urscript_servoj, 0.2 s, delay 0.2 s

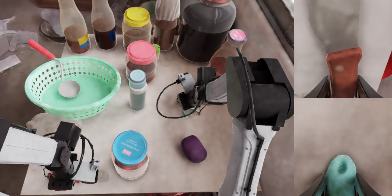R joints -3 130 63 7 -16 -25, 460 -198 14, 50 25 -83, 44 -90 0, 33. L joints -10 94 18 -16 -8 79, 149 217 19, -1 14 -99, -100 -1 1, 30. Camera -1 -13 718, 55 -4 -83, -2 -100 4
servoj([-0.0559, 2.2671, 1.0933, 0.1307, -0.2756, -0.4347]) # right
rq_move(170) # right
servoj([-0.1749, 1.6322, 0.3123, -0.2868, -0.1310, 1.3832]) # left
rq_move(177) # left

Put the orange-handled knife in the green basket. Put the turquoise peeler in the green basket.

servoj([-0.0233, 2.0833, 1.1758, -0.1655, -0.2418, -0.4071]) # right
rq_move(255) # right
servoj([-0.0447, 1.2357, 0.4623, -0.7850, -0.1325, 1.5009]) # left
rq_move(255) # left
